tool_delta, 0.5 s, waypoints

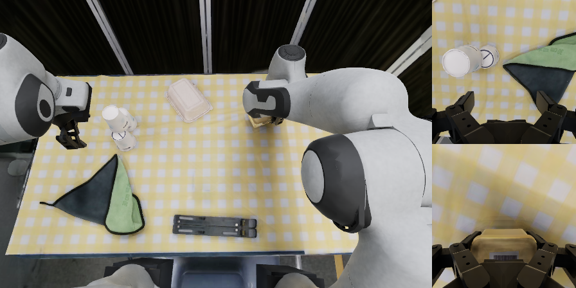R 192 843 458, 0 100 0, 41 0 -91, 63. L -374 643 297, 0 100 0, 7 0 -100, 85. Camera 879, 0 93 37, 100 0 0

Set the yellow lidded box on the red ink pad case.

R500503472499500499460 L501501500500500500501
